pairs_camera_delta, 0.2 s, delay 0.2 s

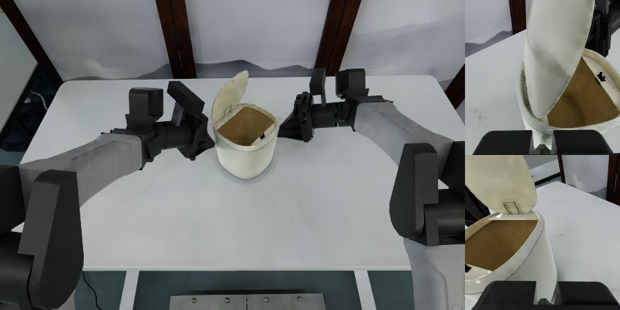R 117 -52 752, -92 2 39, 31 -58 76, 0. L -53 -24 710, 73 -15 67, 61 58 -54, 0. Camera 644, -2 -59 -80

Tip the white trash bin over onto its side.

R: position x=-18 y=-7 z=-22 rotation rx=+2.6 ry=-2.1 rz=-1.5 | L: position x=+11 y=+7 z=-5 rotation rx=-0.1 ry=+1.0 rz=+0.5
